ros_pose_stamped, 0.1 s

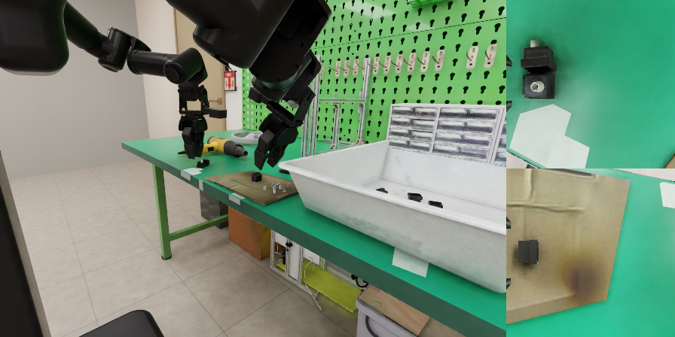R 471 -118 68, -2 45 -89, 100 4 0, 41. L 413 210 43, 0 0 -100, -91 -42 0, 29. Camera -11 -660 255, 60 75 -27, 78 -63 0
right_pose: {position: {x: 0.4710, y: -0.1177, z: 0.0680}, orientation: {x: -0.673, y: -0.702, z: -0.161, w: 0.169}}
right_gripper: {position: 0.0410}
left_pose: {position: {x: 0.4126, y: 0.2103, z: 0.0430}, orientation: {x: -0.843, y: 0.538, z: 0.000, w: 0.001}}
left_gripper: {position: 0.0292}

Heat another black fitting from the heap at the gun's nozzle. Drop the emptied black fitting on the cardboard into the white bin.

right_pose: {position: {x: 0.4693, y: -0.0992, z: 0.0581}, orientation: {x: -0.673, y: -0.702, z: -0.161, w: 0.170}}
right_gripper: {position: 0.0411}
left_pose: {position: {x: 0.4121, y: 0.2093, z: 0.0236}, orientation: {x: -0.842, y: 0.540, z: 0.002, w: 0.001}}
left_gripper: {position: 0.0287}
